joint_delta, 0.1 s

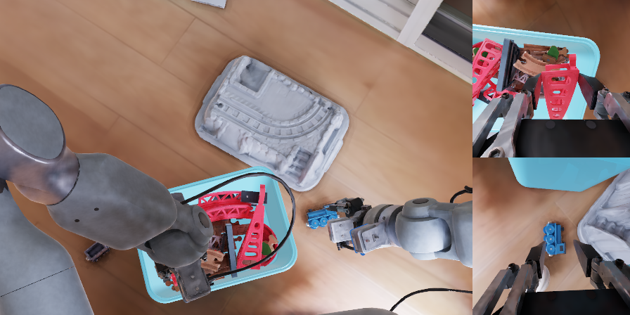R joints -17 29 -79 104 6 -18 -7, 289 -174 94, 25 36 -90, 94 12 31, 42. L joints -39 -75 125 -119 -6 18 31, 223 144 191, -8 7 -99, -24 97 9, 49. Camera 117 53 1445, 24 -3 -97, -14 -99 0

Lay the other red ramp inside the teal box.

R500500500500500500500501 L508513513495548488504482
